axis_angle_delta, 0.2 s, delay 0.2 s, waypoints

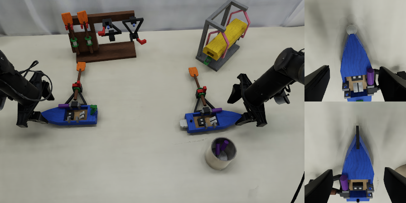R 344 -265 66, -4 32 -95, -99 -12 0, 70. L 354 303 73, 4 -22 -98, 99 -10 7, 70. Camera -12 7 713, 52 -2 -85, -2 -100 2

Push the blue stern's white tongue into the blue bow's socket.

right position: 0.0 0.3 -0.2; rotation: 0.90 0.32 -0.29 1.7; gripper: 7.0
left position: 0.3 0.0 -0.5; rotation: -0.37 0.45 0.81 6.9; gripper: 7.1
